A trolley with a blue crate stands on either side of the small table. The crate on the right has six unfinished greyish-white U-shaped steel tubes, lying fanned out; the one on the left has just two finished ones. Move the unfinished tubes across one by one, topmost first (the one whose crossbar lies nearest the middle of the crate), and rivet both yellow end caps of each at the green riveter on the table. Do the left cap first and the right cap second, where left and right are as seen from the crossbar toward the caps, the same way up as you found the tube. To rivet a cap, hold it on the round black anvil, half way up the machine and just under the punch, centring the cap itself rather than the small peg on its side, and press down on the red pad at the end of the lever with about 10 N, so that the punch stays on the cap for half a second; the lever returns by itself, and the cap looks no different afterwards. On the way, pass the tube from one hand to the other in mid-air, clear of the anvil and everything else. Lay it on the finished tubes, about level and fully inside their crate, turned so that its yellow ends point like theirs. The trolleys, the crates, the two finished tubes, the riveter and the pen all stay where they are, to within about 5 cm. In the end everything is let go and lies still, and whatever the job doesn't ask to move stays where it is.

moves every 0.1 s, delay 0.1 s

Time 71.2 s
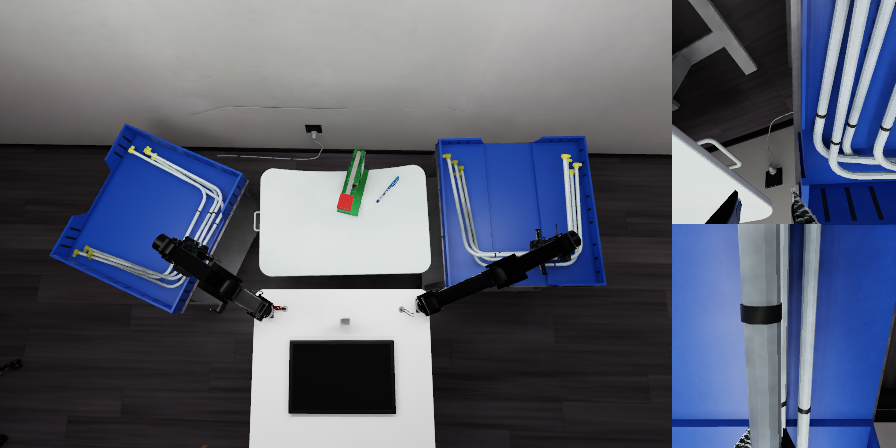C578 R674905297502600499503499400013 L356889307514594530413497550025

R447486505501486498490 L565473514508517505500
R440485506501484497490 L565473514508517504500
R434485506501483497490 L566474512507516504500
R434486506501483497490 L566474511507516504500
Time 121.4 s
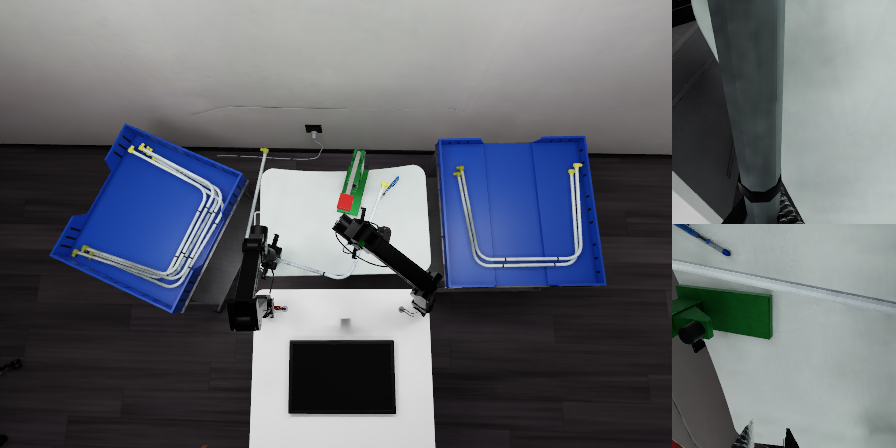C578 R502850316499594534479533408015 L425895291527596493530499596013

R481492547515494501494 L438499495498507498490
R481496543513495501500 L436499500498508498490
R483498536511496501500 L442499505498508497490
R486498531510497501500 L449500508498509497490
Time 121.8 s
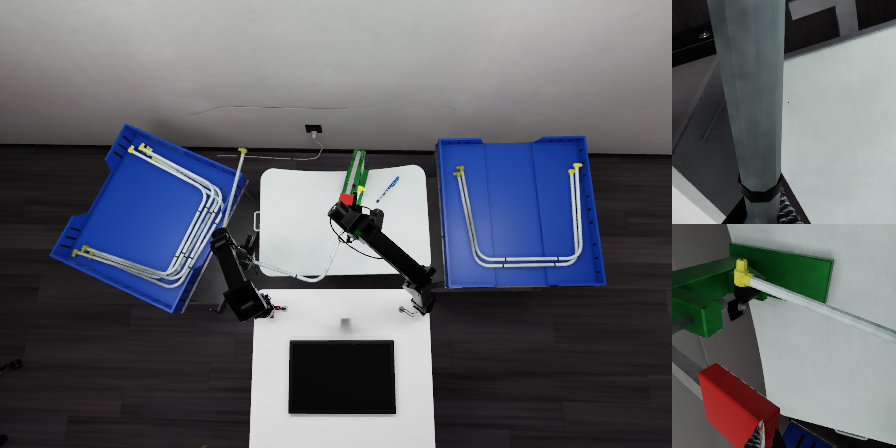C578 R494848332494587548485547413005 L396895292525596491535499594013

R490497523508498501495 L467499511498507496490
R493498517506498501495 L479499513498505496490
R496497511504499500500 L497499511497502496490
R498498507 L506499508497500496490
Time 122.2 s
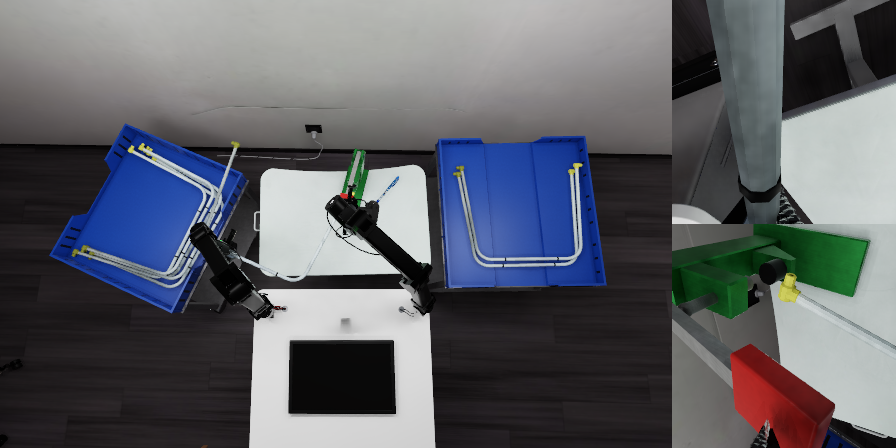C578 R492848337491584553486551415000 L384895298525596491541498591013

R499499504 L509499501497499496490
R500499504 L508499497497498496490
R500499504 L507499495497498496490
R500499504 L507499495497498496490
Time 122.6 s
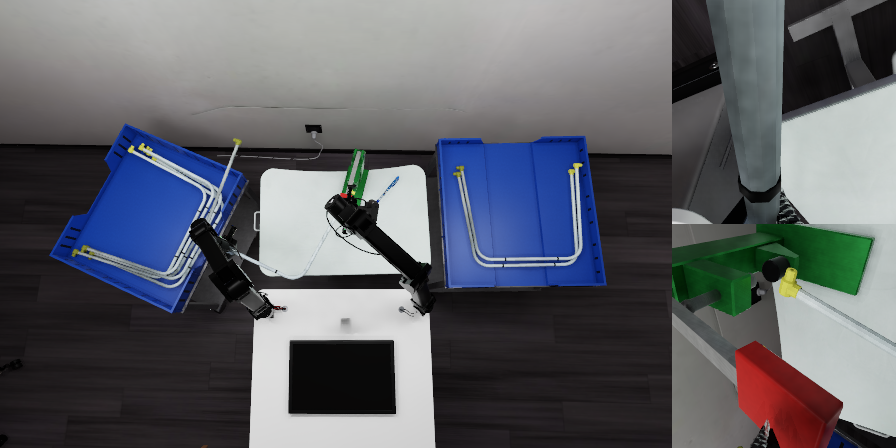C578 R491848338491584553487552416000 L384895300524596490543498590013

R499499503 L507499495497498496490
R499499502 L507499495497498496490
L506500497498498497490
L504500499
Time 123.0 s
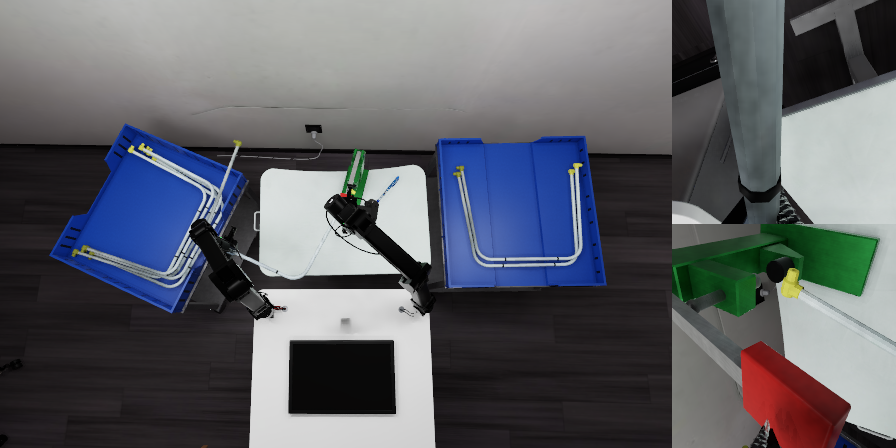C578 R491848339491584554487553416000 L385895299526596489542499591013

hold
hold
hold
hold
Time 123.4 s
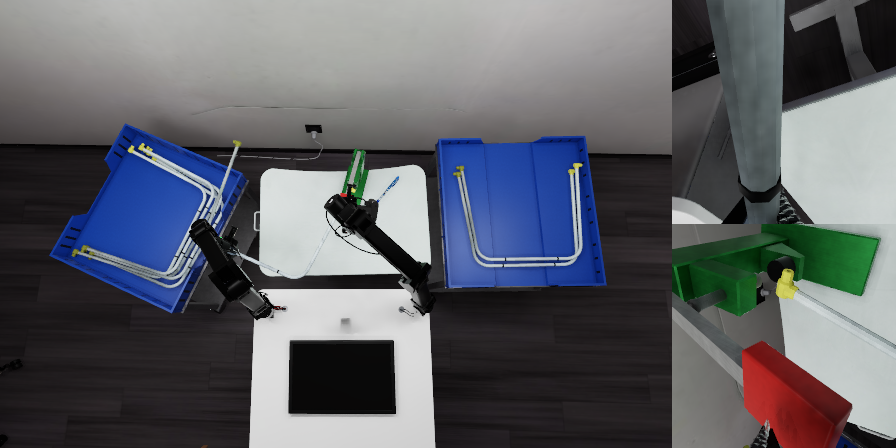C578 R491848339491583555487553416000 L386895299528595488541499591013

hold
L501502502
L502504504
L503506509
L504506513
L505503516
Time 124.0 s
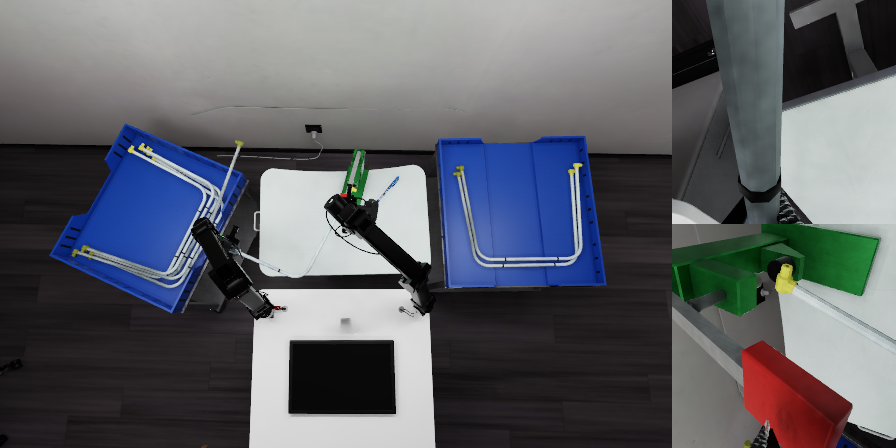C578 R491848339491583555487553416000 L388897301528595487541500591013

L504501517
R500504500 L503500514
R500508500 L502500510
R500517499 L500502506
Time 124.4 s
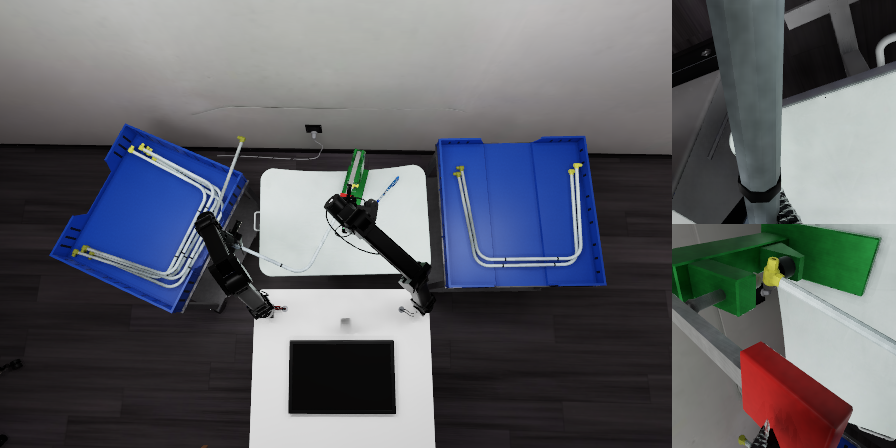C578 R491849339492584554487553416000 L389897306528595487541500591013

R501521498 L499504503
R500529497 L498505502
R500533497 L499506502
R499533497 L499506501
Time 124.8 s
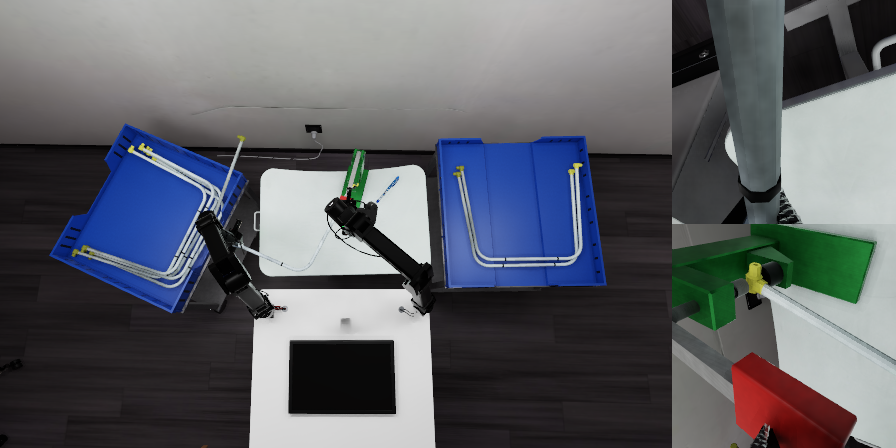C578 R491858339492583555487554417000 L389898306528595488541500591013

R499531497 L499507501
R500528498 L499504501
R499526497 L499502502
R499523496 L499501502
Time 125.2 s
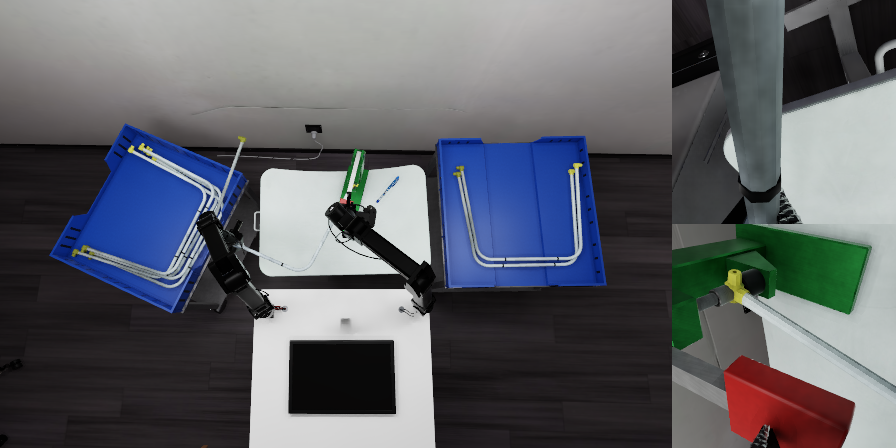C578 R491867339491581558486557419000 L389900306528595488541500591013

R500526494495499500500 L499501501
R500526492493498499500 L499501502
R501526490491498498500 L499501502
R501526489490498498500
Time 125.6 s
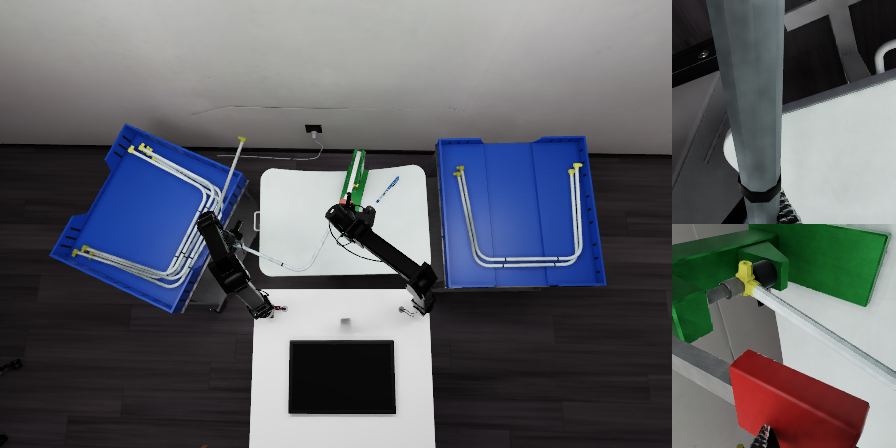C578 R490867340490578562484560422000 L389900306528595488541500591013

R502526489490498498500 L499500501
R502526489490498498500 L499500501
R502526489490498498500
R502526489490498498500
R502526489490498498500
R502526489490498498500
R502526489490498497500
R502526489490498497500
R502526488490498497500
R502526488490498497500
R503526488490498497500
R502518489490498498500
R503511489490498498500
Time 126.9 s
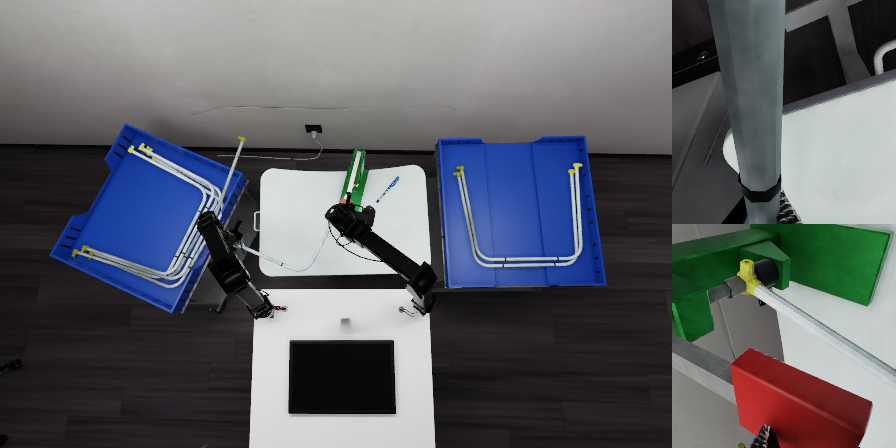C578 R490867340490578562484560422000 L389900307528595488541500591013

R503494490490498498500
R504478491492498498500
R506459494495499498500 L497494495
R507451496495499498500 L494489492
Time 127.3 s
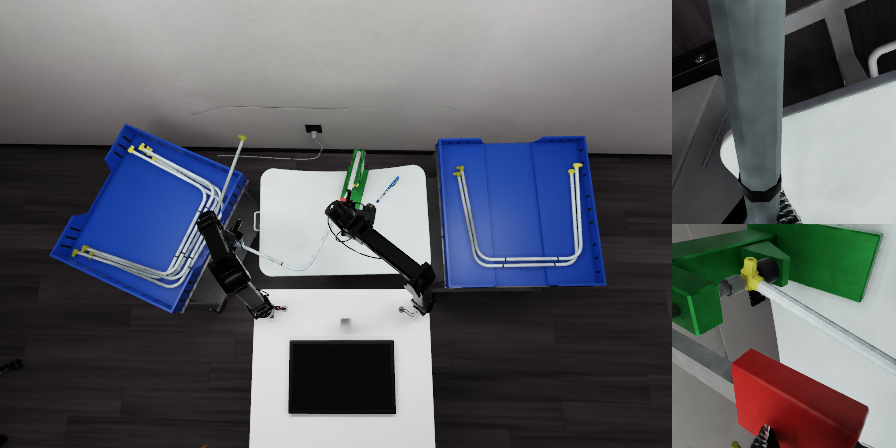C578 R490859340490581558485556419000 L389900307528595489541499591013

R531468490495499497500 L484489480499497499490
R554489483494499497500 L477493470499496499490
R566502482495499498514 L467497471499489499490
R566506483496499499506 L461499477499484499490
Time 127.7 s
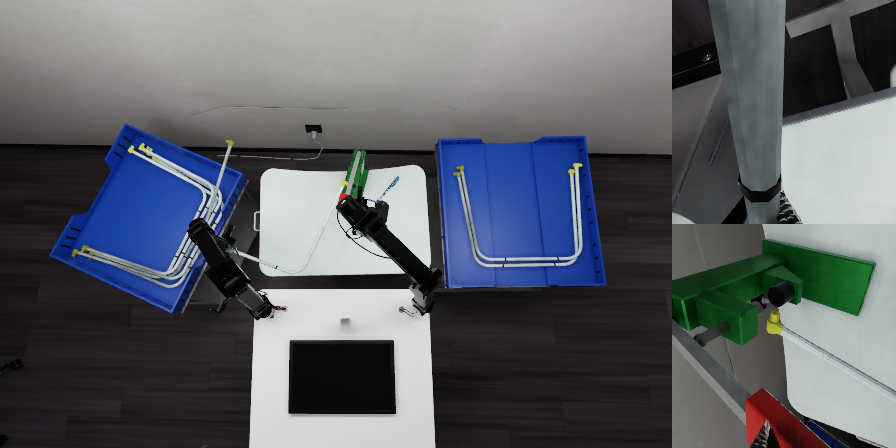C578 R508848337493584554486553416003 L380897298528596491533500594013

R562515483495498498500 L460501490500478499490
R561518483494497498500 L463502499500475498490
R561519482494497499500 L467502506501473498490
R560520482494497499505 L468502508501471498490
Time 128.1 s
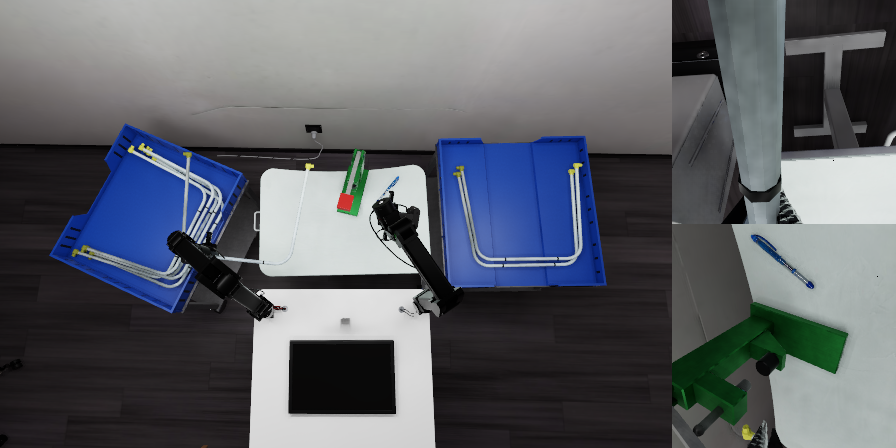C578 R530853332495587549487548413002 L366898296528596498507500600013

R560520482494496498506 L469502510501471498490
R559521482493496498505 L470502510501471498490
R559521482493496498500 L471502510501471498490
R560521482494496498500 L471502511501471498490
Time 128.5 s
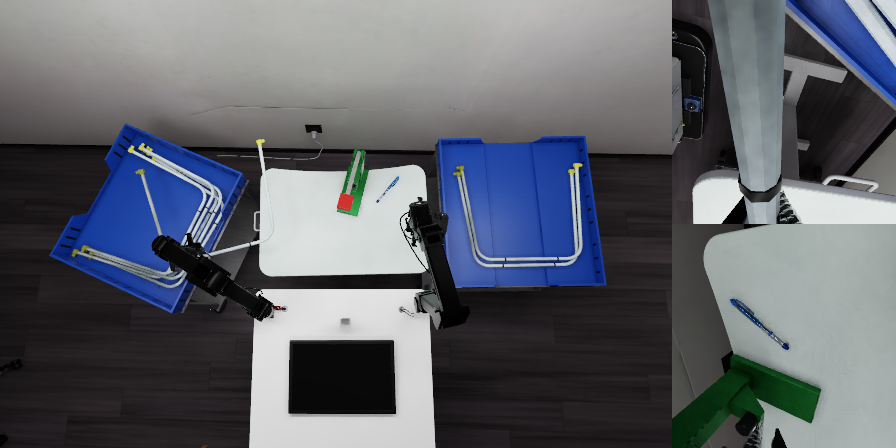C578 R555861326498591542489541410006 L353899298528596508471501596013

R559521481494495498500 L472502512501470499490
R559521482494495499500 L473502512502470499490
R559521483494495499505 L473502513502470499490
R559522483494495499505 L473502514502471500490
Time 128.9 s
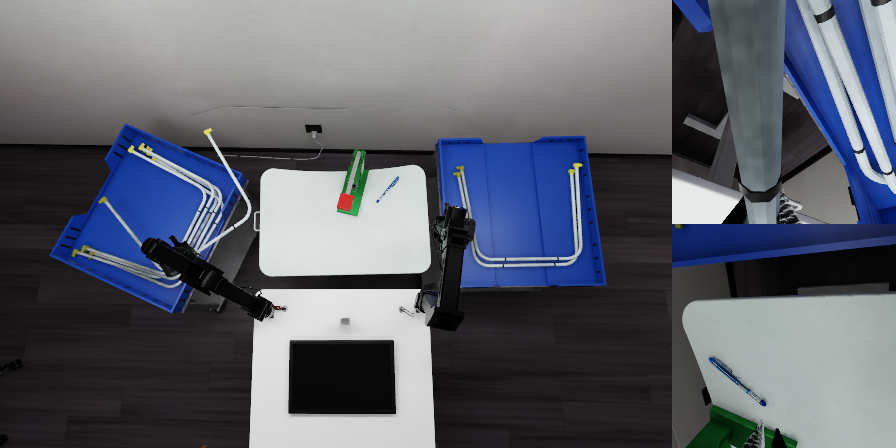C578 R580868320501594534491534407007 L343900301524596517439502579013

R559521483494495498505 L475501514502473500490
R559521483494496498500 L478501514502475500490
R560520484495496498500 L481501512502480500490
R561519485496496498500 L484500510501483501490
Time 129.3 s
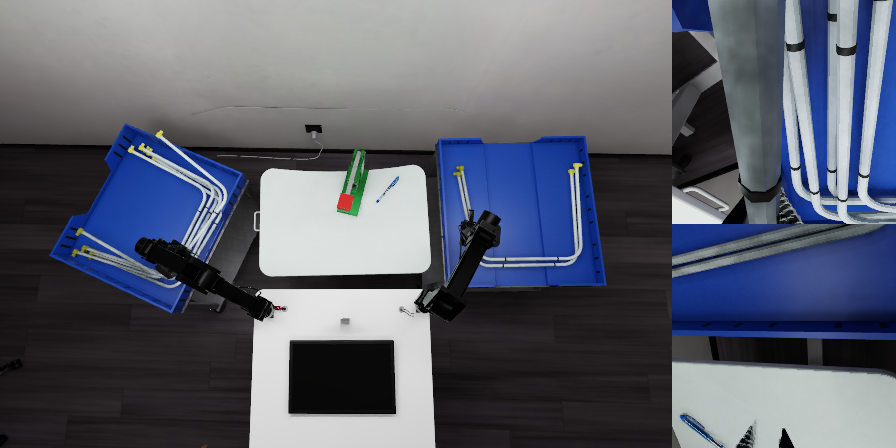C578 R605877314504597525493526404012 L335901305518596523417502555013

R562520486496496498500 L487499508501488501490
R561520486495496498500 L489499506501492501490
R561520485495497498506 L493500504502496501490
R562519484495497497506 L495500503
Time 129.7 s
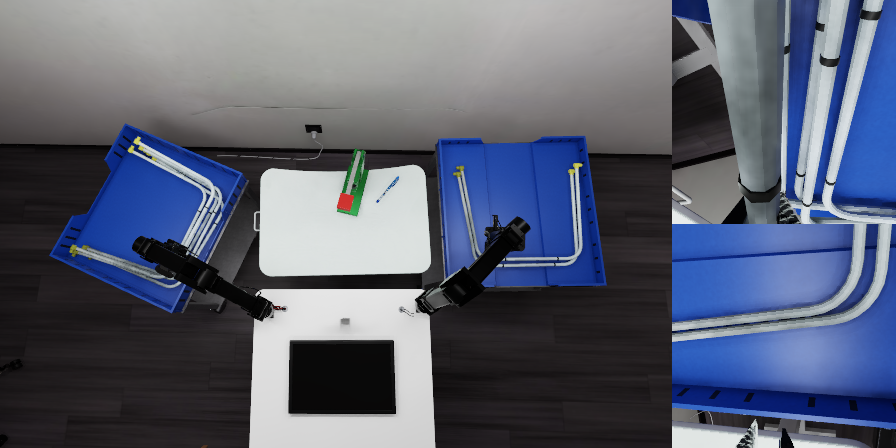C578 R630885309506598519496519402013 L332901306515596525410503543013

R563520483495497497505 L496499503
R562520483495497497500 L496499502
R562520483494498498500 L496500502
R562520483494498498500 L496499502
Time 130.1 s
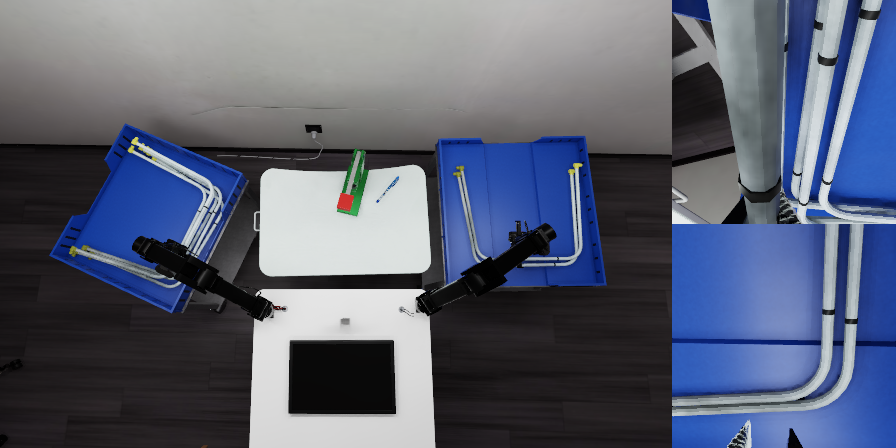C578 R655893304511599512498512401019 L331901307515595526409503542013

R559520482494499499500 L497499501
R558520481494499499500 L498500500
R551520483495499499505
R544519485495499500505
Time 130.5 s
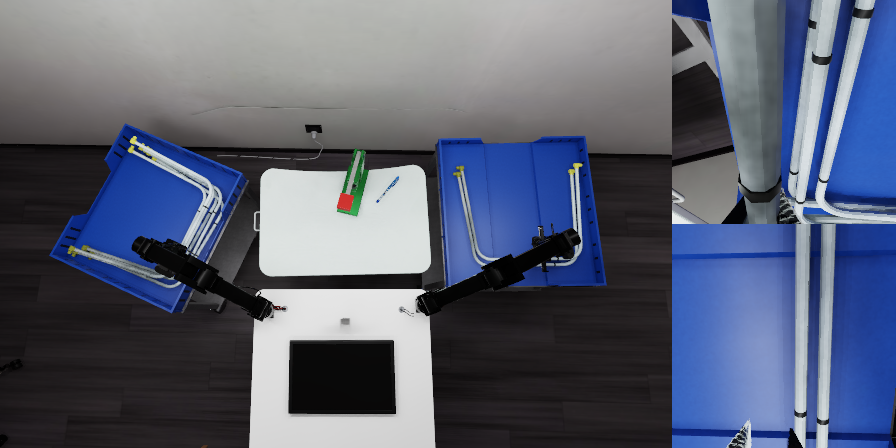C578 R681901299515599504500504400020 L331901307514595527409501542013

R534521489496499501500
R525523491497499501500
R514527494
R509529496
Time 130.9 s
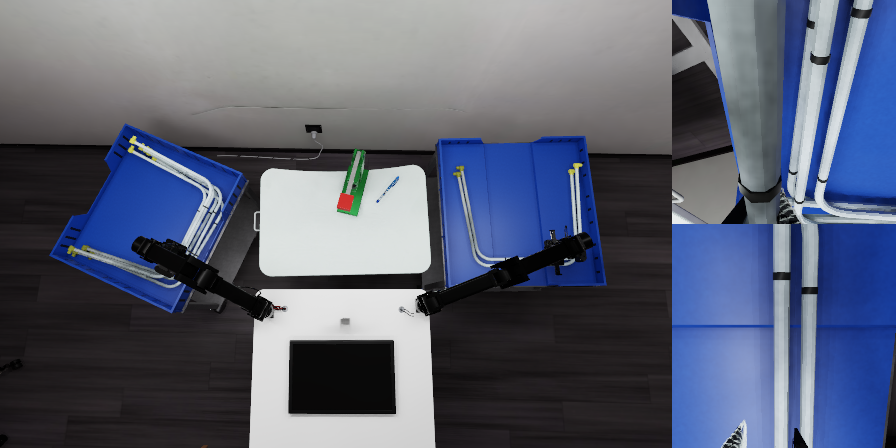C578 R695910296517599499501499400023 L331901307514595527409501542013

R505523498
R504516500
R502506500
R500503500
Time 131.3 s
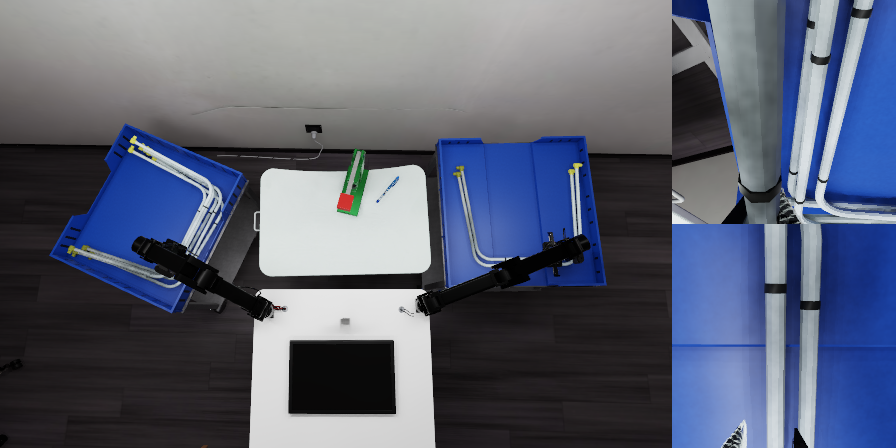C578 R697918296516599499501499400023 L331901307514595527409501542013

hold
hold
hold
hold
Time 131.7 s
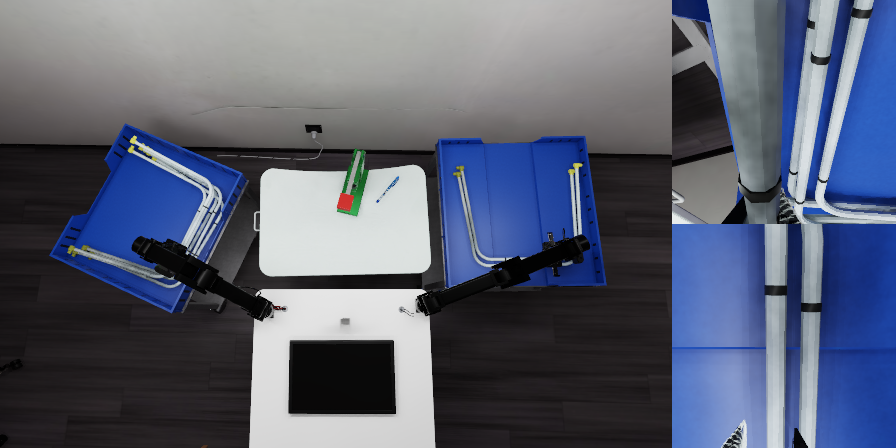C578 R697919295516599499501499400023 L331901307514595527409501542013

hold
hold
hold
hold
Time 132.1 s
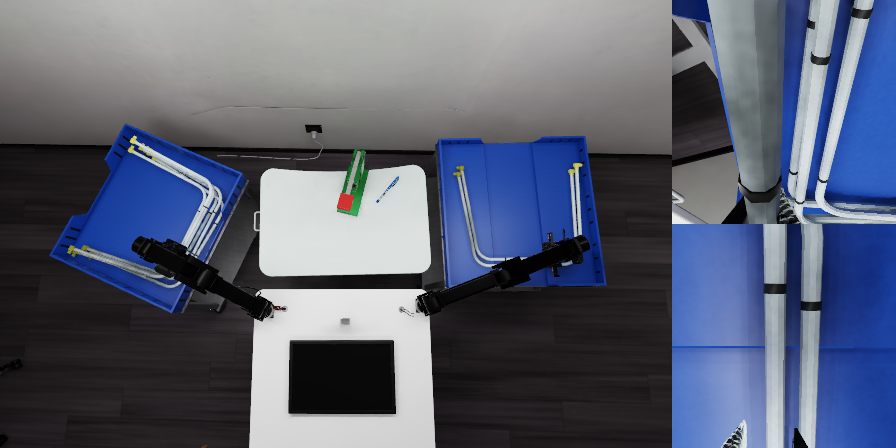C578 R697919295516599499501499400023 L331901307514595527409501542013

hold
L500506500
L500512500
R501503500 L499523500
R502507500 L499532501
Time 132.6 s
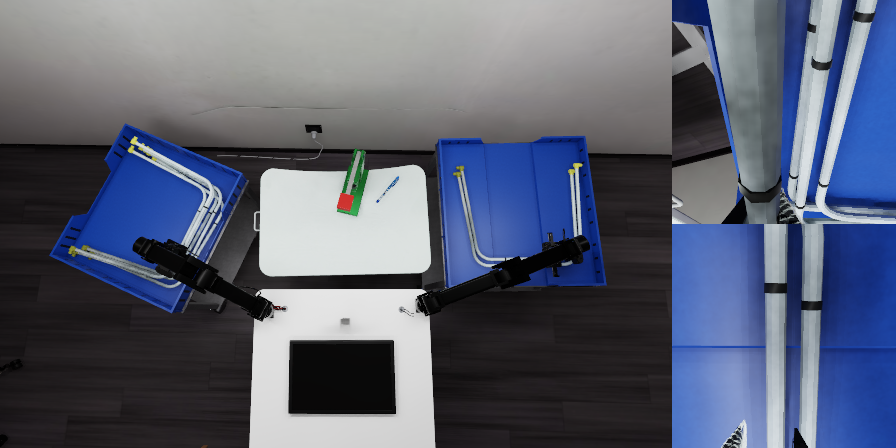C578 R697919295516599500501499400023 L331904307513595527409501542013

R504516501 L500537501
R505524501500501499500 L500538502
R505527501 L499532502
R507525501 L499526502
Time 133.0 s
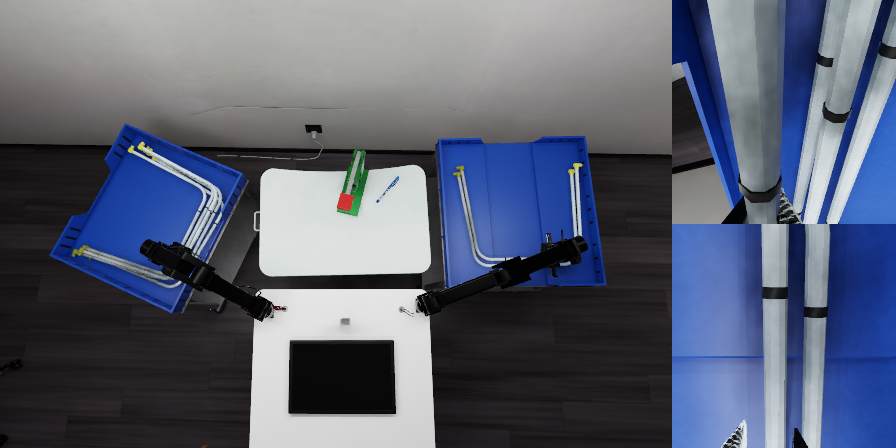C578 R698924296516599500501499400023 L331917306514595527410502543013

R506522501 L499518502
R505519500 L499515502
R505513501 L500508502500500500514
R504511500 L501504501500500500513
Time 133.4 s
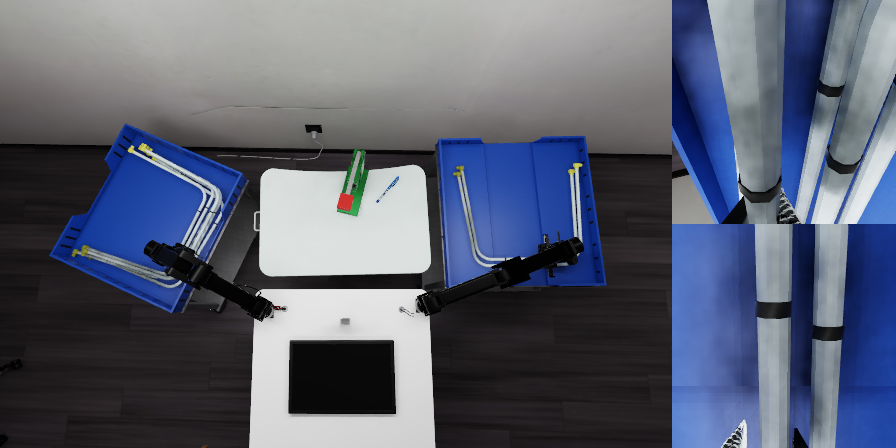C578 R699932296516599500501499400023 L330924307513595528410500543014

R503507500500500498495 L502495500499499499511
R502504500500500498495 L502489496497499499500
R502500500500500499478 L503475496496499499500
R505494501500500498480 L502465495496499499500
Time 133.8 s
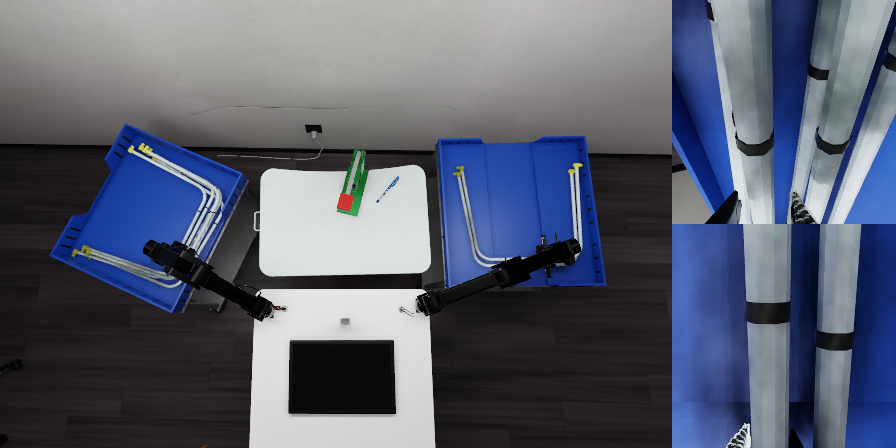C578 R698936295515599499501499400015 L330921308513594530410499543025

R504495502500500498489 L507453493496499499500
R503498502500500499489 L512446492496499499500
R502491501500500499489 L521450492496499498500
R501485500 L527458492496499498500
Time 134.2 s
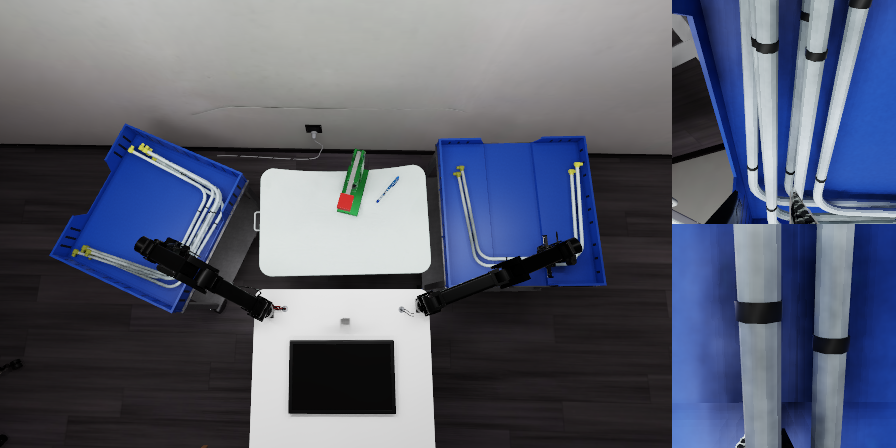C578 R699935295517599499501499400011 L331901309512594531410497543025

R498472492 L529470492495499497500
R498459486 L528477493495499497500
R498451480 L521486493495499498500
R496451478 L515491493496498498500
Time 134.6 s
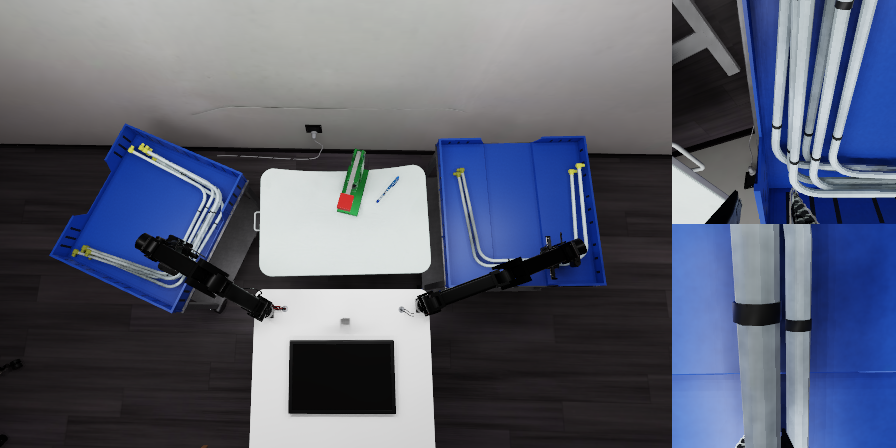C578 R699925292517599498500498400012 L340888309512594531410498544025

R494460481 L509498493496498498500
R494466486 L506502494495498498500
R495476492 L504503495496499498500
R495482495 L504504495496499499500
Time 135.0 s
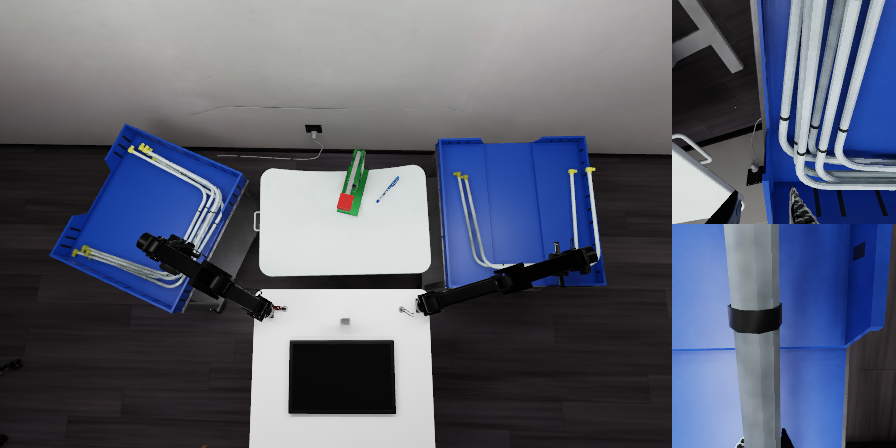C578 R698911284518598497500497400012 L342886308513594530410498543025

R497489499 L503503495496499499500
R498492502 L502503495496499499500
R499494504 L502503495496499499500
R500495504 L501502497
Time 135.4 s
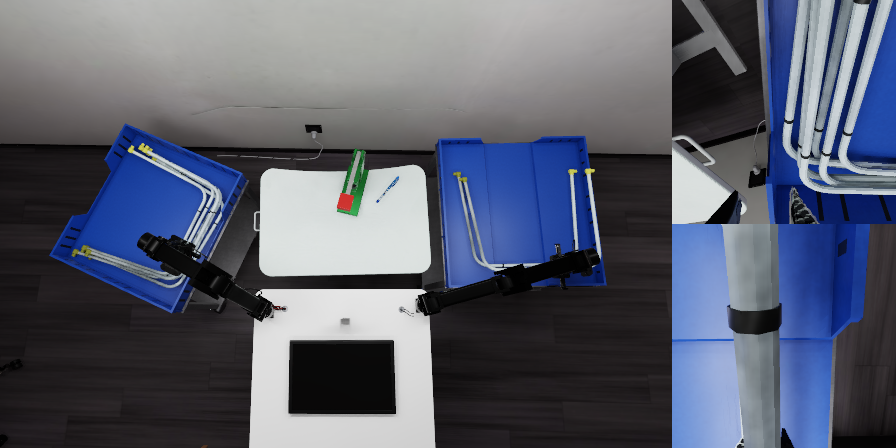C578 R698908282517598497500497400012 L343886308513595529410500543025

R500496504 L500502499
R499496504
R499497503
R500497503
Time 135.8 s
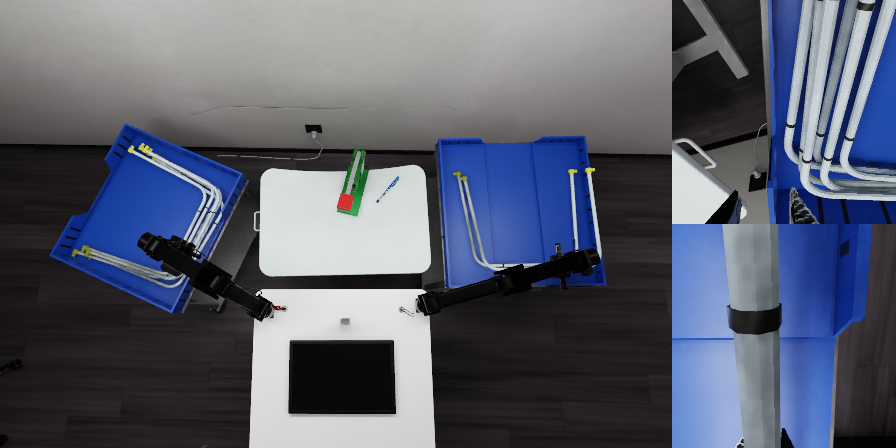C578 R697908283517599498501498400012 L343887307514595527409501542025

R500498501
hold
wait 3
R500507504501500500490
R501514508502500501490
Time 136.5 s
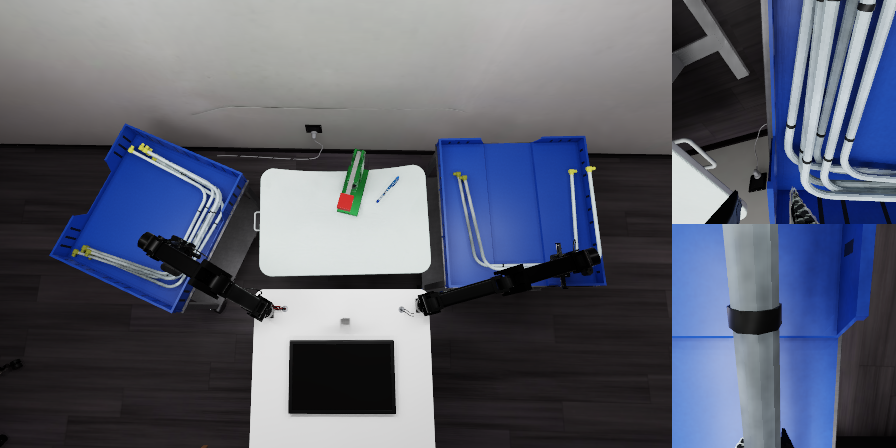C578 R697907283517599499501499400012 L343887307514595527409501542025

R502528518504500503490
R502540525506500504490
R499550526506500506490
R499549526506499505490
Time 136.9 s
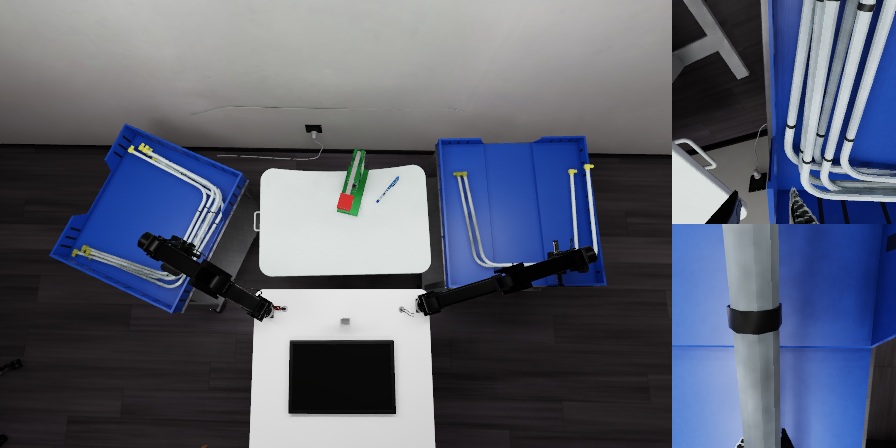C578 R698917289514599504501503400012 L343887307514595527409501542025

R501541518505500503490
R502535510503500501490
R503526503
R504522500
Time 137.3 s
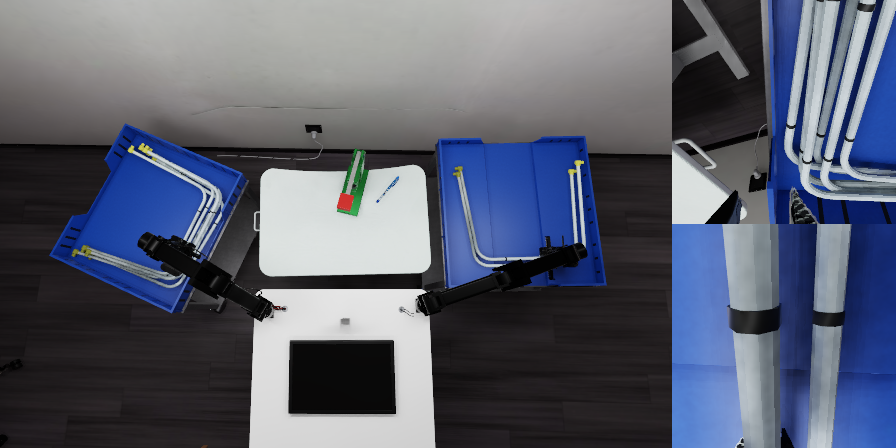C578 R697930296509599510502510401012 L343887307514595527409501542025

R502515498498501500514
R501510497497501500514
R501506497497501500511
R498508496497500501500
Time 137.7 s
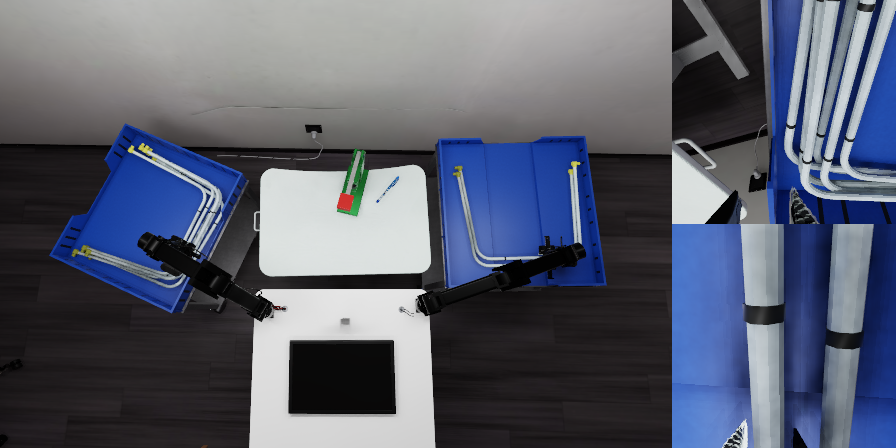C578 R699933297511599512502512401023 L343887307514595527409501542025

R496510495496500501500
R496510494496500502500
R499505496497500500500
R500500497497501499500
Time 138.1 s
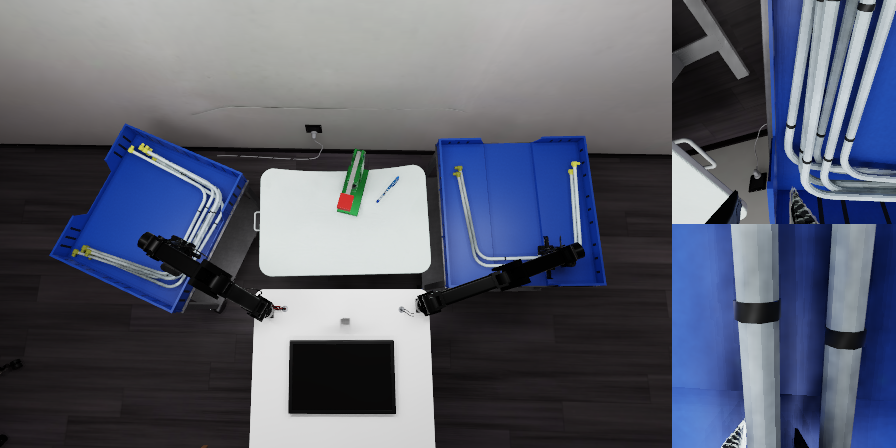C578 R698935296510599510502510401024 L343887307514595527409501542025

R499499498495501498500
R502492499494501496500
R503491499493501495500
R503492500494501495500
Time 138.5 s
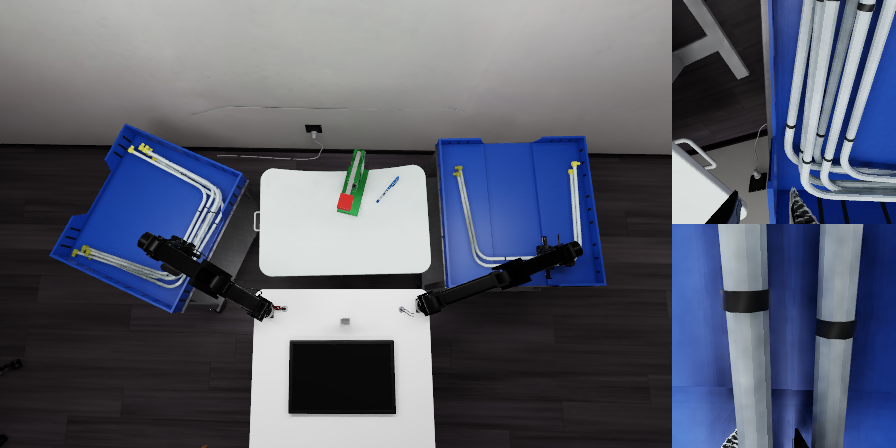C578 R697935296511599504501504400024 L343887307514595527409501542025

R503494499495501496500
R503495499498501497500
R502496498
R502497499
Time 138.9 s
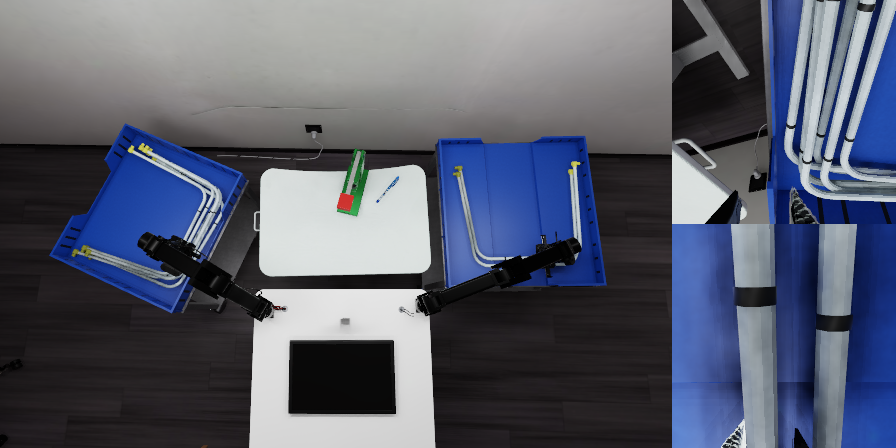C578 R697934296514599500501500400024 L343887307514595527409501542025

R503497499
R503497499
R502497499
R501498499
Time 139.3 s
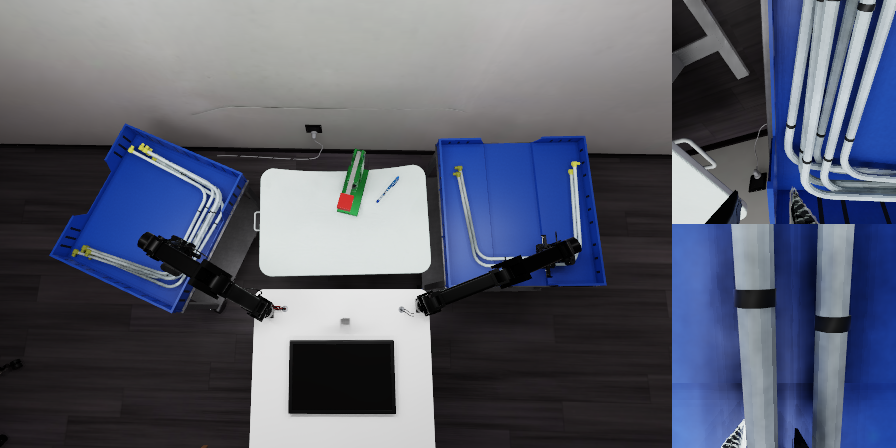C578 R697933296515599500501500400024 L343887307514595527409501542025

hold
hold
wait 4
R501501501500500500495
R501503502500500500495
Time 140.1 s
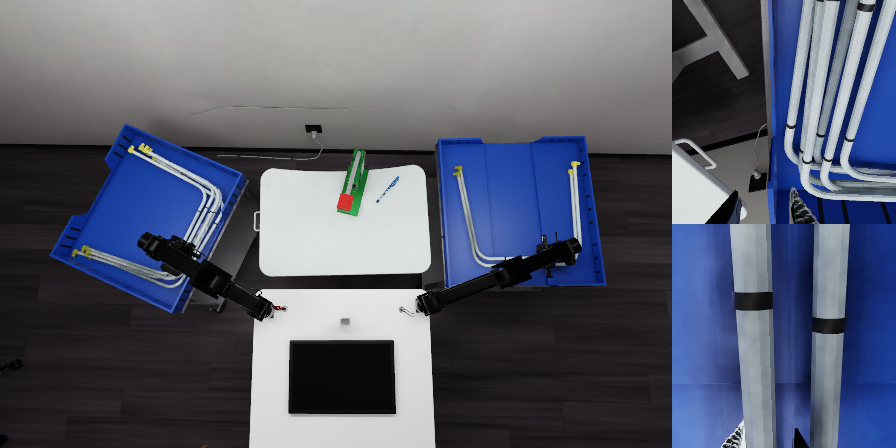C578 R698933296516599500500500400023 L343887307514595527409501542025

R500503502500500501477
R498506501499500502480
R496507500499500502488
R496507500499500502488
